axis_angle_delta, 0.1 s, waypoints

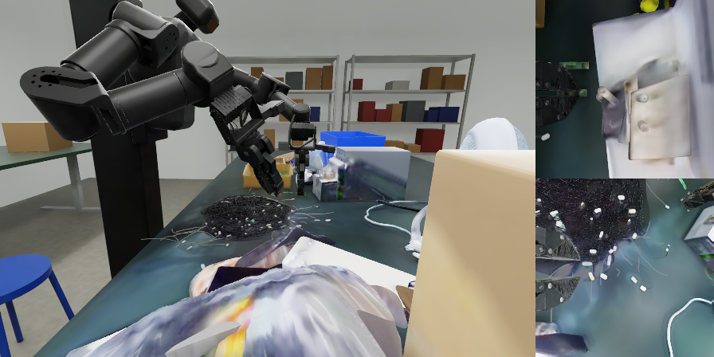R 339 -266 126, 36 36 -86, 71 -71 0, 22. L 430 89 15, 0 0 -100, 1 -100 0, 8. Camera 352 -943 323, -5 97 -24, 100 5 0

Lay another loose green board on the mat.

right position: -0.3 0.2 -0.3; rotation: -0.10 0.59 -0.80 2.3; gripper: 2.1
left position: 0.0 -0.1 0.0; rotation: -0.36 0.18 0.92 0.4; gripper: 2.1
